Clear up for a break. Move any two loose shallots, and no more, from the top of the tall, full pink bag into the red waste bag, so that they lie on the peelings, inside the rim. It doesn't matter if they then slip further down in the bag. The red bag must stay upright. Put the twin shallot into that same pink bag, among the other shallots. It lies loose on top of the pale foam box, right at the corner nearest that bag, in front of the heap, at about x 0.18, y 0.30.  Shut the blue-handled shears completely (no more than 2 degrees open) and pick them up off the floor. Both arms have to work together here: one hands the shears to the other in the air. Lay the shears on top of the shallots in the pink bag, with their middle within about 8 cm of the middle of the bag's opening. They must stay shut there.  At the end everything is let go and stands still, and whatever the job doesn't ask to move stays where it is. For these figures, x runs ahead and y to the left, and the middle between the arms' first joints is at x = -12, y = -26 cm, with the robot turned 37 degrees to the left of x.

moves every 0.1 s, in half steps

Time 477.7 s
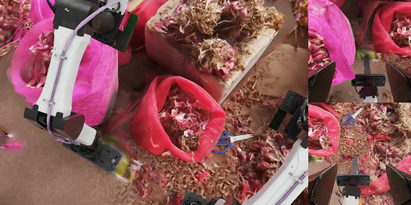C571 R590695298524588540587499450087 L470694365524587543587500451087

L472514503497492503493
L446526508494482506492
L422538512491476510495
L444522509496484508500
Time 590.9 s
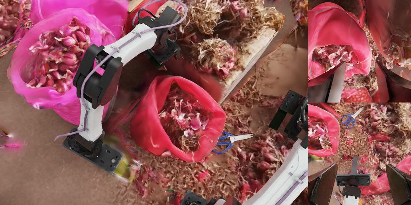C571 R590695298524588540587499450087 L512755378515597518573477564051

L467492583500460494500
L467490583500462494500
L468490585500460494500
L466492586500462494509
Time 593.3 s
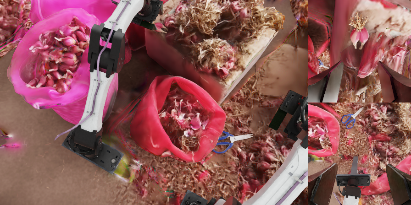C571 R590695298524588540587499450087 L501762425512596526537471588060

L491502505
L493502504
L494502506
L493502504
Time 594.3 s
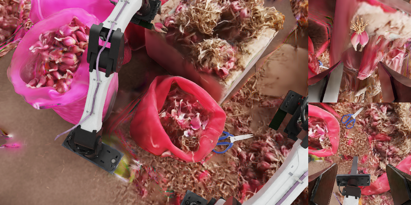C571 R590695298524588540587499450087 L500762426511596526536472589060

L506546511500506500505
L506546511500506500500
L507544515504508499500
L508532518506510500500
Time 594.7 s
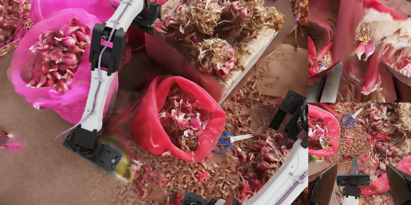C571 R590695298524588540587499450087 L500770426510597523537475589064

L509530520508510499500
L508530516506510500500
L508524516506508500500
L508514518508506499500
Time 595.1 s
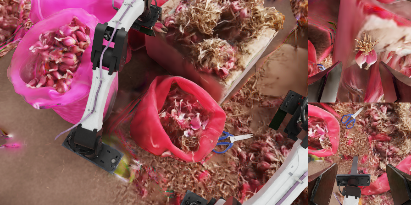C571 R590695298524588540587499450087 L500775427510597522539475589064

L508510518508506497500
L508504518508506497500
L508504518508506497500
L508506518508504497500
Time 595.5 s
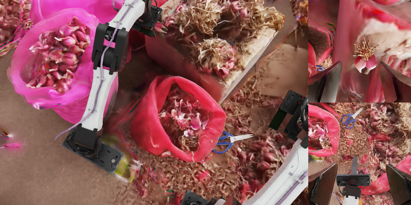C571 R590695298524588540587499450087 L500777427510597523539475589064

L508506516508504497500
L508506516508504497500
L507500515508504497500
L506498513506504498500
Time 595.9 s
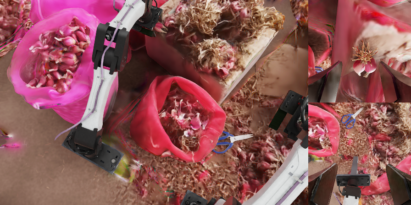C571 R590695298524588540587499450087 L501779428511597524539474588064

L506496511506504498500
L506496511506504498500
L505496509506504498500
L505496509504504501500
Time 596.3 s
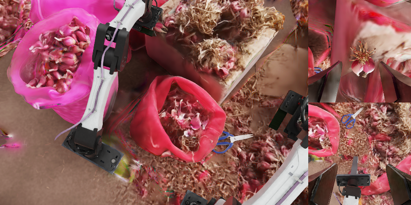C571 R590695298524588540587499450087 L501779429511596525539473588064

L504498505
L503498503
hold
hold
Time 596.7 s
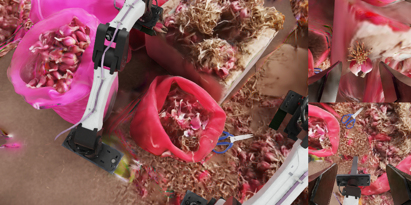C571 R590695298524588540587499450087 L501779430512596526540472587064

L500500500500500500494
L500500500500500500494
L500500500500500500488
L500500500500500500488
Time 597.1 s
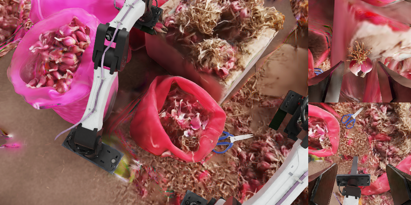C571 R590695298524588540587499450087 L501779430512596526540472587053

L500500500500500500488
L500500500500500500488
L500500500500500500488
L500500500500500500488
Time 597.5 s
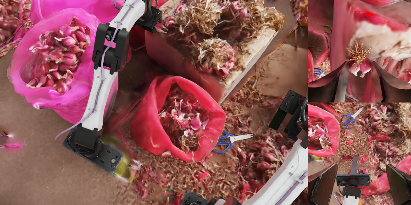C571 R590695298524588540587499450087 L501778430512596526540471587039

L499502498500500500488
L499502498500500500494
L499502498500500500494
L499502498500500500494
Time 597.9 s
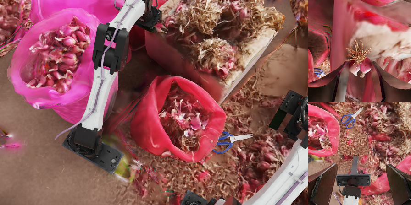C571 R590695298524588540587499450087 L501778430512596526540471587039

L499502498500500500504
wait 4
L494470489
L489440480
L476408466499506504500
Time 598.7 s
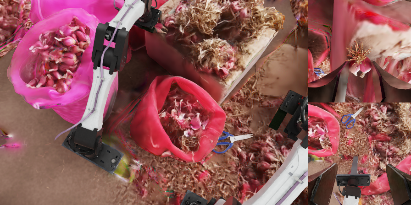C571 R590695298524588540587499450087 L501778429512596525541472587039

L466374457500512506500
L450342447505522509500
L458362464508518506500
L440364455508524510500
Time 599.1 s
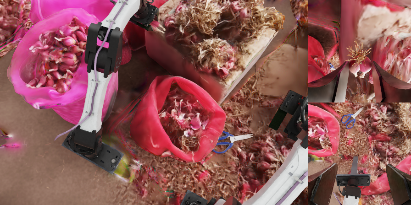C571 R590695298524588540587499450087 L497763424512596526549471582039

L431374447504530513500
L421372428500536519500
L417358423502538518500
L437382439503528514500
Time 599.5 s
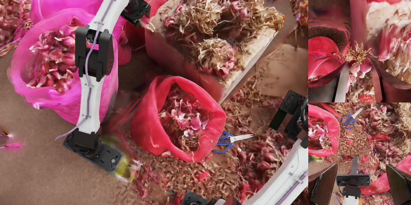C571 R590695298524588540587499450087 L487748417511596527563473573039

L435384433501530516500
L429388427499532517500
L417374418498536520500
L433384438503526516500
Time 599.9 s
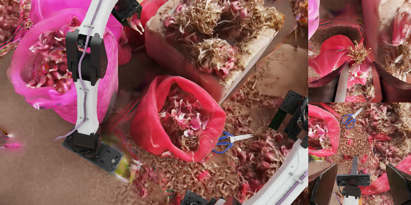C571 R590695298524588540587499450087 L478737410509597523574478563039

L426376437507526515500
L415380425506530517500
L407392420504530518500
L402400423504526518500
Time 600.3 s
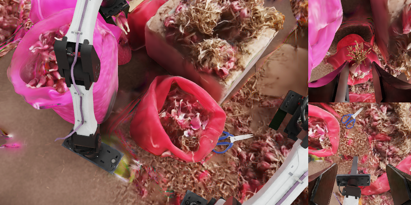C571 R590695298524588540587499450087 L467725403506597524583481552039

L407410426504522518500
L435432438503518514500
L435446438500516513500
L428454436500514513500
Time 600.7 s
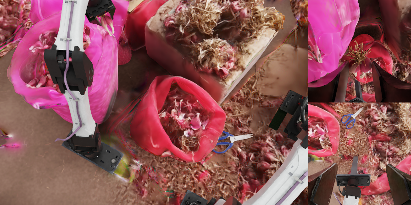C571 R590695298524588540587499450087 L457719397504597525588485545039

L415456430499512515500
L433456438500510513500
L433460440500510513500
L430466437500510513500
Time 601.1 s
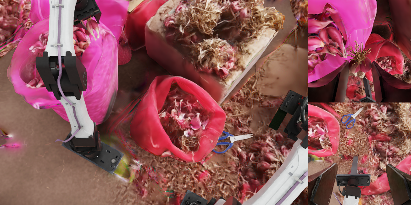C571 R590695298524588540587499450087 L446716392501597525590489541039

L417472431498508513500
L432470443500506513500
L433468447502506512500
L431472445500508513500
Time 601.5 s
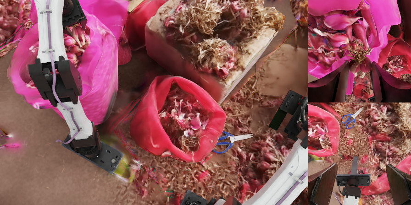C571 R590695298524588540587499450087 L435716386498597523592493539039

L420476438498508513500
L434474448500504513500
L440488455502508512500
L442502459502510512500
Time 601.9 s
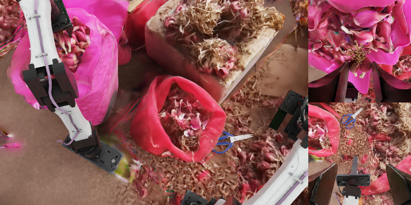C571 R590695298524588540587499450087 L425718380495598520593497538039

L431516460502512512500
L443502475506508511500
L459510491510508509500
L475516500511506509500
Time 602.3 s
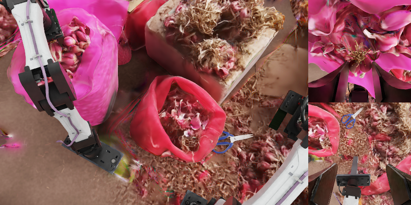C571 R590695298524588540587499450087 L417724376494598518593499536039

L479524501509504508500
L479518505510502505500
L477506508513500506500
L481496506511500507500
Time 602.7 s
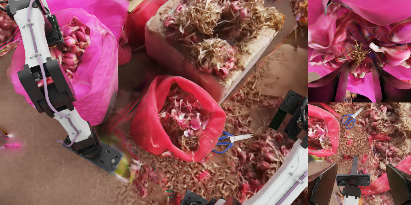C571 R590695298524588540587499450087 L414732376493598518594500533039

L489494504510500505500
L491492505508500506500
L492494503508500504500
L494488500508498504500
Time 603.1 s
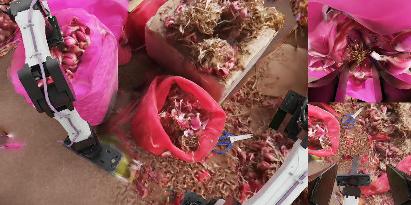C571 R590695298524588540587499450087 L414735377493598519594501533039

L494490500506498504500
L493492498505498503500
L495490497
L495490497
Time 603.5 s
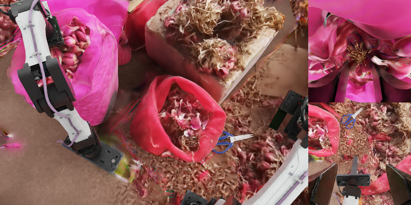C571 R590695298524588540587499450087 L413736378492598520594501533039

L496490495
L494490496
L494490496
L494492496
L494490496
L494492496
L494492496503498503514
L497492497503498501511
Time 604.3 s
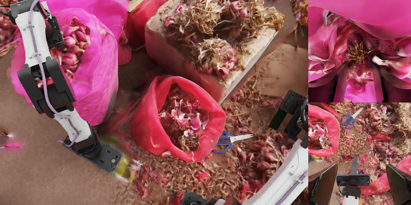C571 R590695298524588540587499450087 L413736378493598521594500533045

L499490498501500502507
L500488500
L502488499
L502488499
L502488499
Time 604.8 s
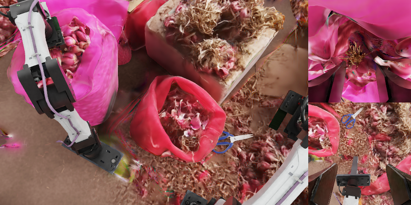C571 R590695298524588540587499450087 L413736377492597521594500534049

L500490500
L498492501
L498494501
L500496500
